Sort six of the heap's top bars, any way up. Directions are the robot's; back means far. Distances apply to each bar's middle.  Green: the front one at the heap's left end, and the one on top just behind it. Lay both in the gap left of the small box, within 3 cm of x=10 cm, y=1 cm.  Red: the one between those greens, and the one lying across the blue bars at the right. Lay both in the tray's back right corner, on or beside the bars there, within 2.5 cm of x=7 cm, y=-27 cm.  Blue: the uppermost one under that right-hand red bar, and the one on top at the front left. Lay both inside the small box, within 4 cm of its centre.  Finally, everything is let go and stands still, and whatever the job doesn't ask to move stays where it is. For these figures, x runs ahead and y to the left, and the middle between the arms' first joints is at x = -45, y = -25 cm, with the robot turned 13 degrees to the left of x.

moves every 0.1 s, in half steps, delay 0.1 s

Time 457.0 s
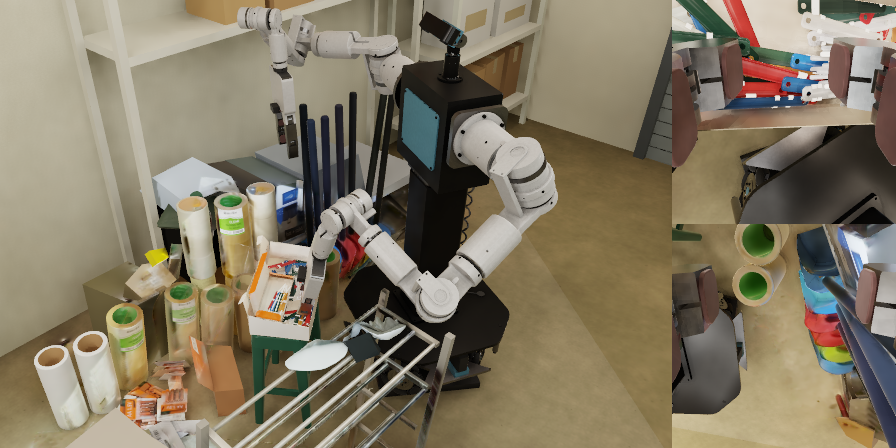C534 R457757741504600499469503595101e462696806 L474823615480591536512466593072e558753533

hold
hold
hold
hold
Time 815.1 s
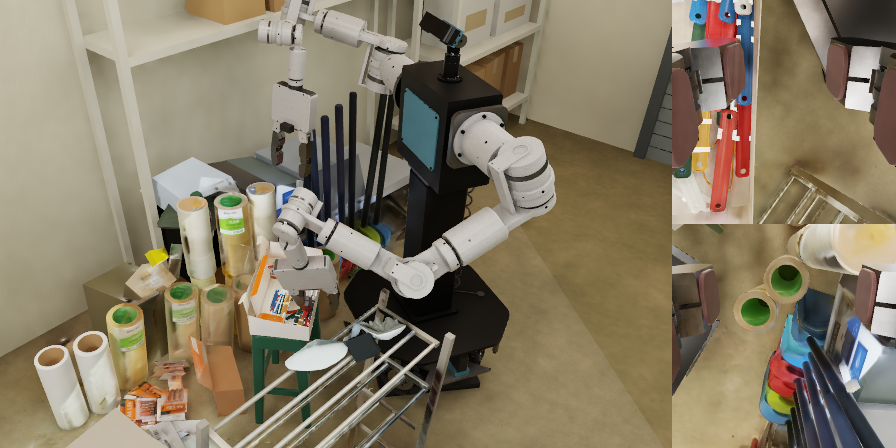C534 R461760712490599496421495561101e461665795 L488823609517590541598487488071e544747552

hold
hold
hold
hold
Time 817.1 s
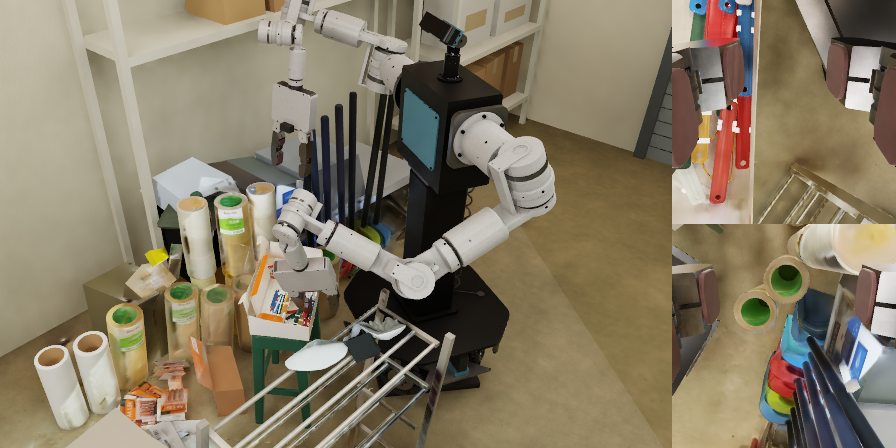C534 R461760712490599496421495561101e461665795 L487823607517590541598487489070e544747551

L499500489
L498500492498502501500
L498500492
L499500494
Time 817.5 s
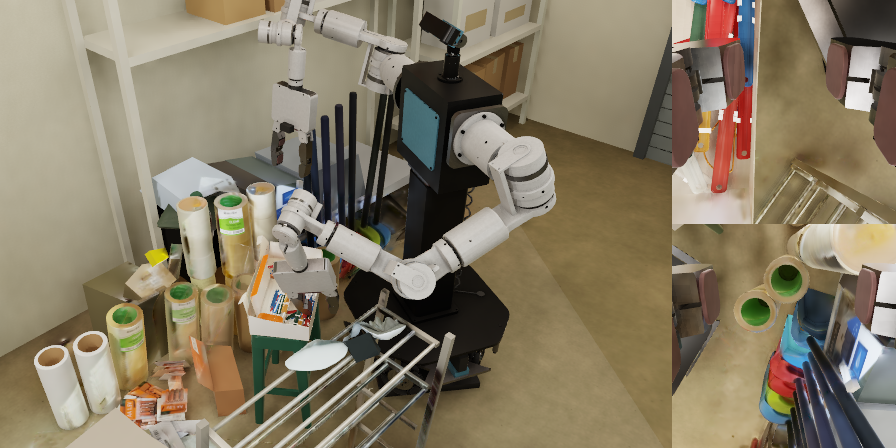C534 R461760712490599496421495561101e461665795 L487823605517590540598487488071e544747550

L499502494
L500502496497500499500
L500502496
L500502496
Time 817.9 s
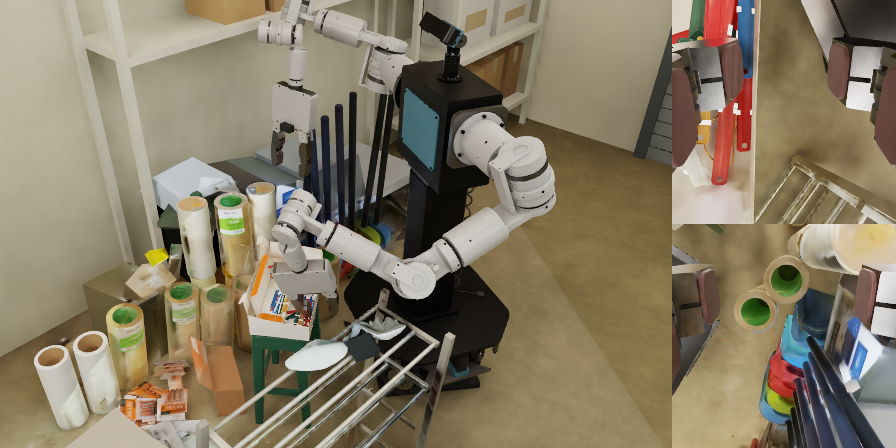C534 R461760712490599496421495561101e461665795 L487823603517590539598487488072e544747550

L500502496
L500502496
L500502496
L500502496498500501500
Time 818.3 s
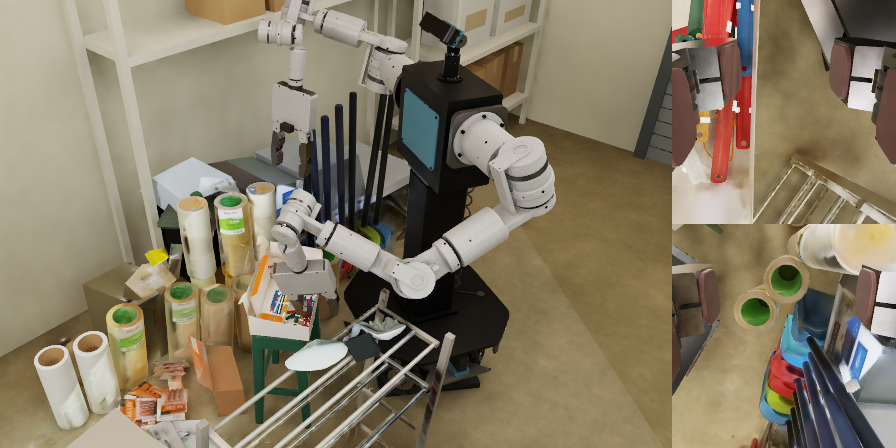C534 R461760712490599496421495561101e461665795 L487823603517591539598487488073e544747550

L502502495
L502504495
L500504496
L500502496497500499500
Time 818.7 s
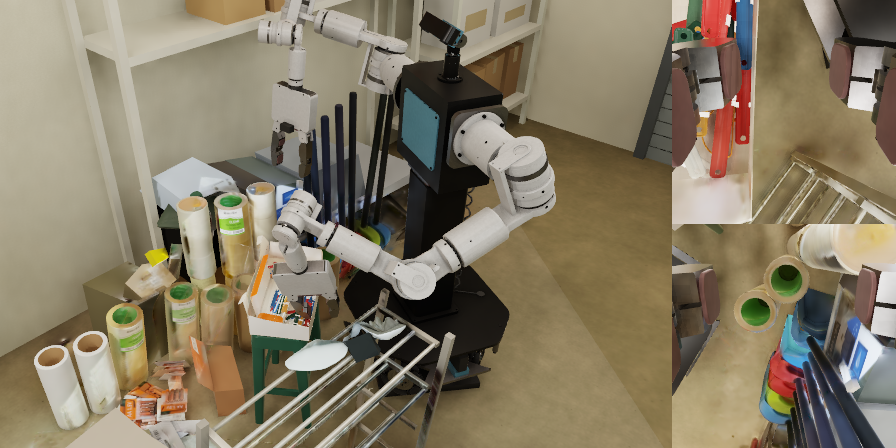C534 R461760712490599496421495561101e461665795 L487824602517591538598487488072e544747549

hold
hold
hold
hold
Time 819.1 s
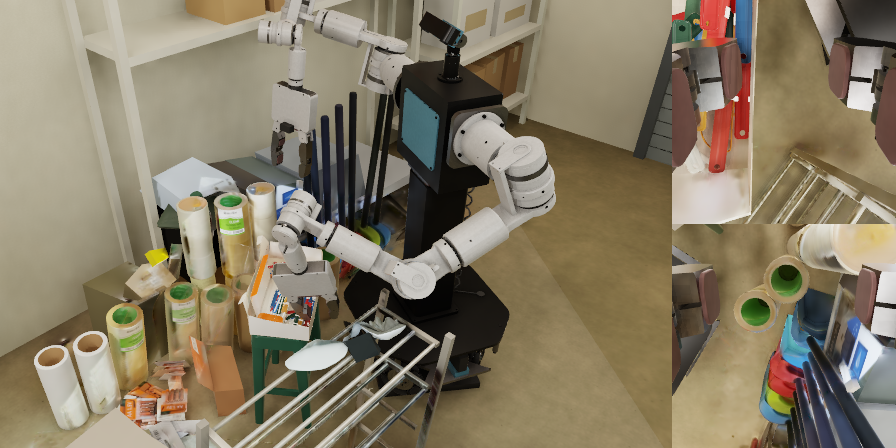C534 R461760712490599496421495561101e461665795 L487824601517591537598487489070e544747549

hold
hold
hold
hold
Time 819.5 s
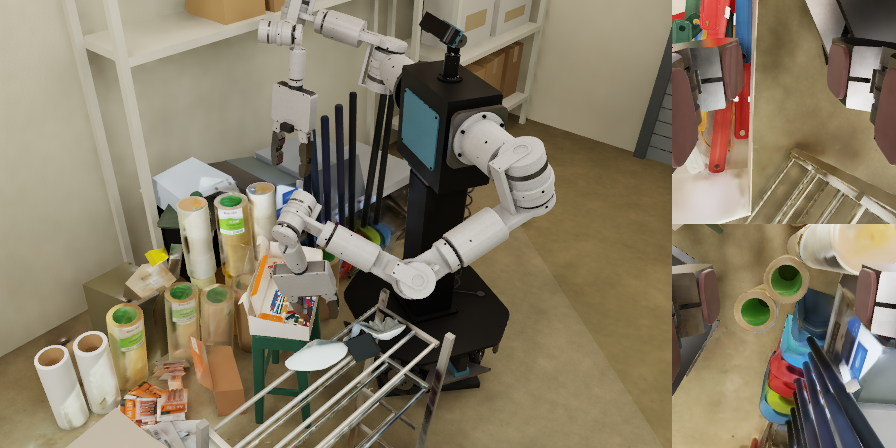C534 R461760712490599496421495561101e461665795 L487824601517591537598487489070e544747549

hold
hold
hold
hold
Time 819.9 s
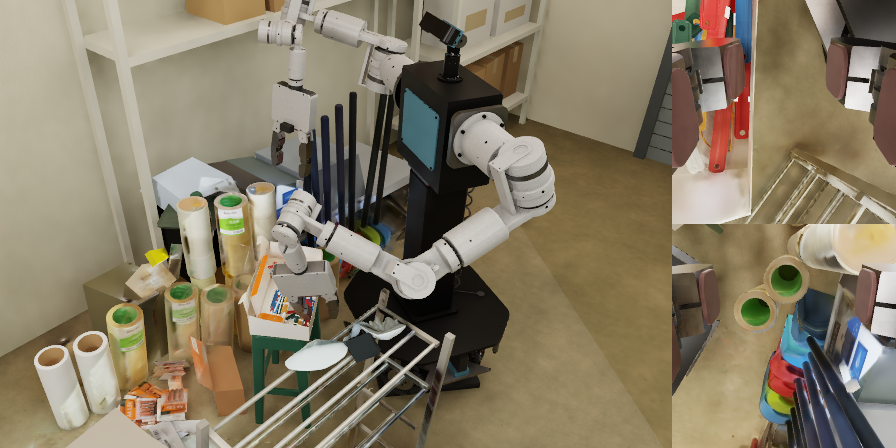C534 R461760712490599496421495561101e461665795 L487824601517591537598487489071e544747549

hold
hold
hold
hold
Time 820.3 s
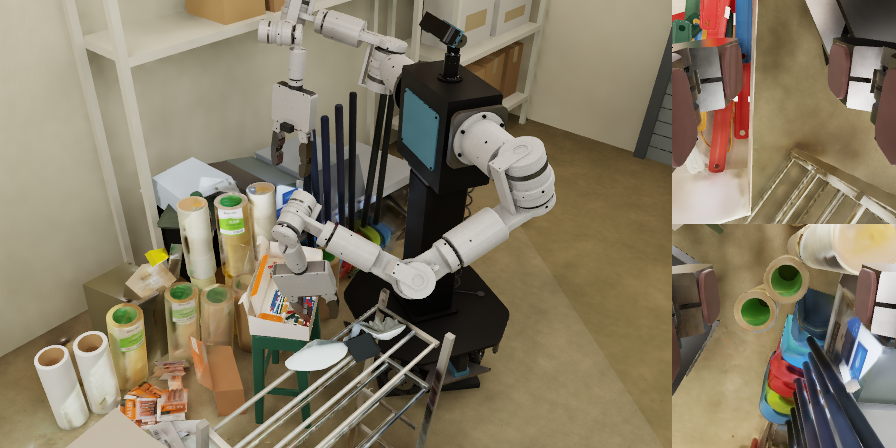C534 R461760712490599496421495561101e461665795 L487824601517591537598487489072e544747549

hold
hold
hold
hold
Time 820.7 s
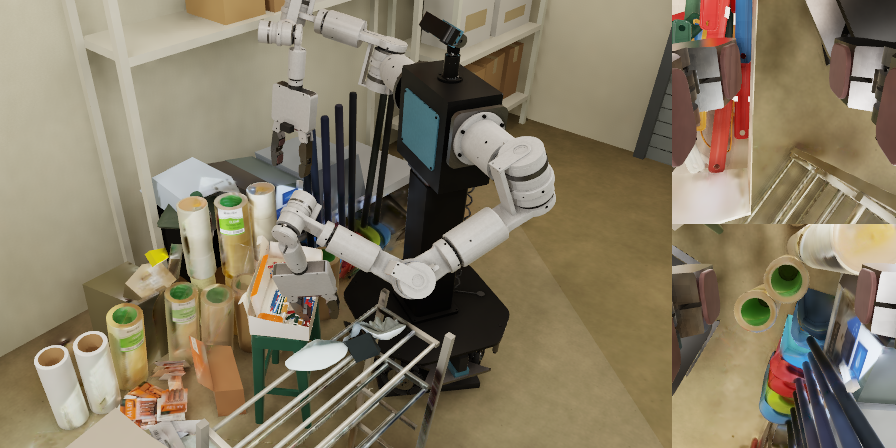C534 R461760712490599496421495561101e461665795 L487824601517591537598487489073e544747549

hold
L500502500
hold
L500502500
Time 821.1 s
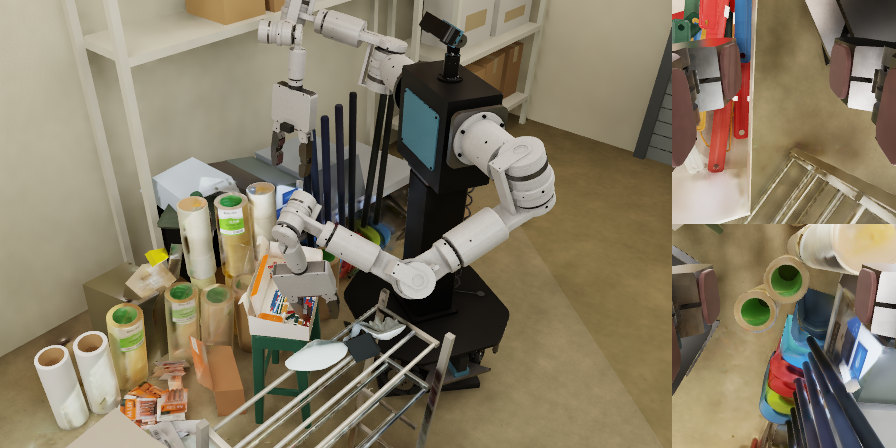C534 R461760712490599496421495561101e461665795 L487824601517591537598486489072e544747549

hold
L502502499
L501500497
L500500496
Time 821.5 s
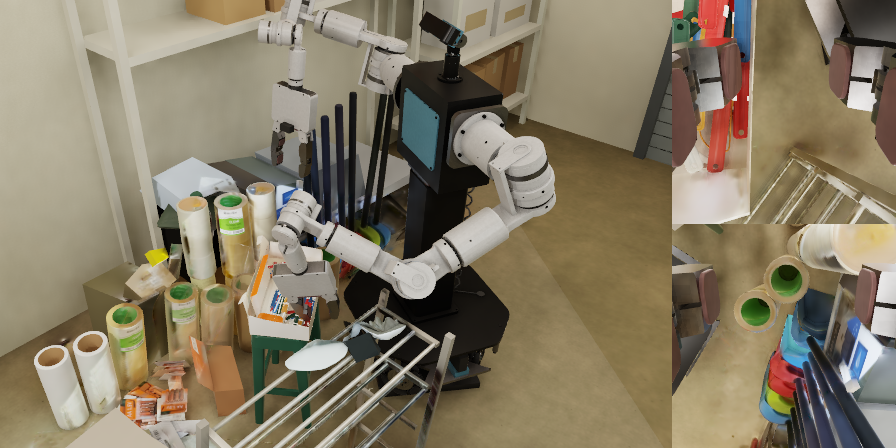C534 R461760712490599496421495561101e461665795 L487824601517591537598486489071e544747549

L502502495
L502502495
L503500496
hold
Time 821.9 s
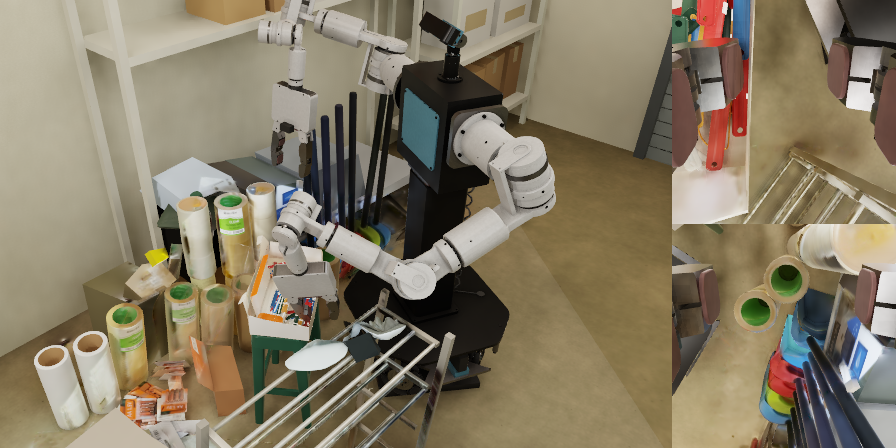C534 R461760712490599496421495561101e461665795 L487825600517591537598486489070e544747549

hold
hold
hold
hold
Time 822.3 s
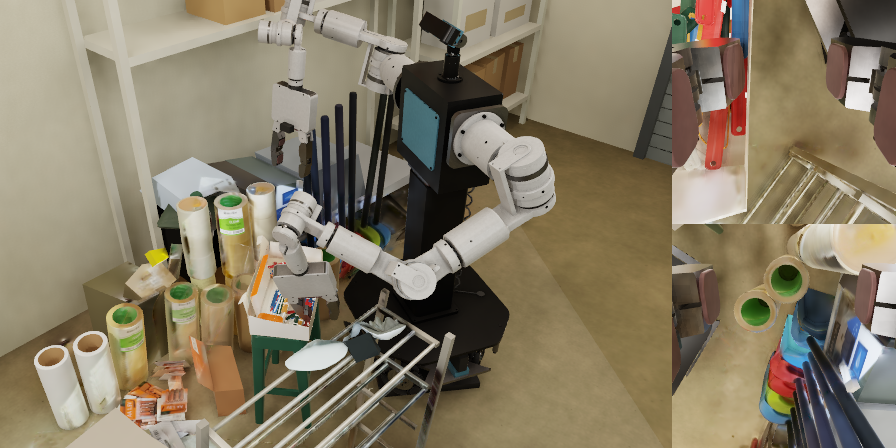C534 R461760712490599496421495561101e461665795 L488825600517591537598486489070e544747549

hold
hold
hold
hold
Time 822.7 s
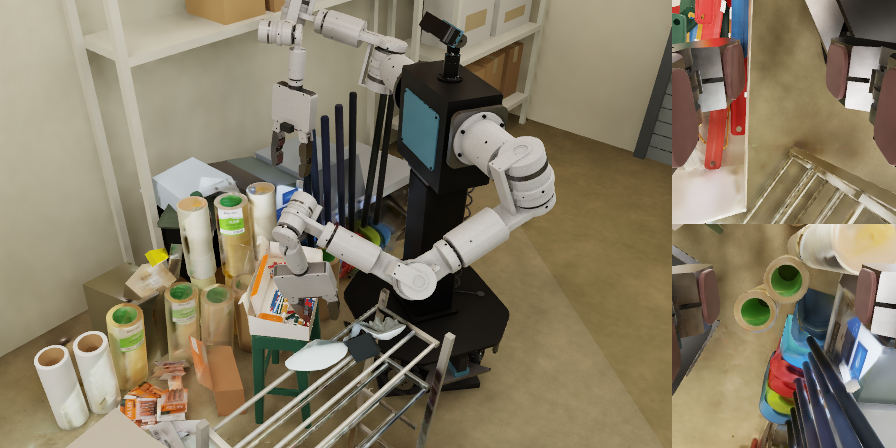C534 R461760712490599496421495561101e461665795 L488825600517591537598486489071e544747549

hold
hold
hold
hold
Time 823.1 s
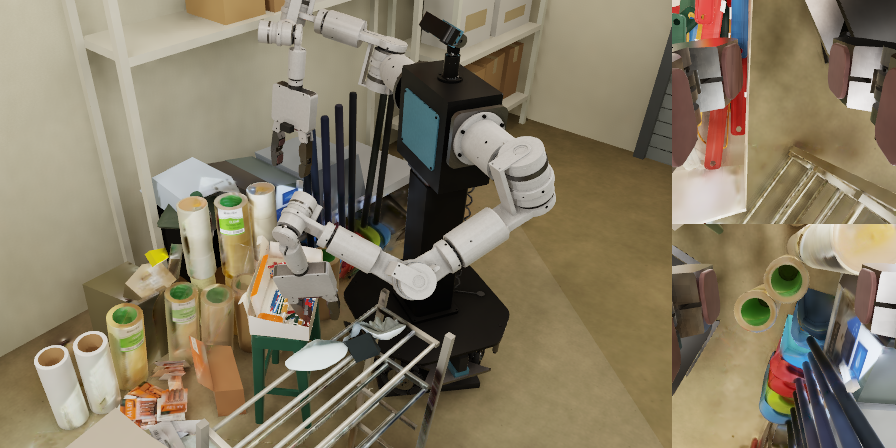C534 R461760712490599496421495561101e461665795 L488825600517591537598486489072e544747549

hold
hold
hold
hold
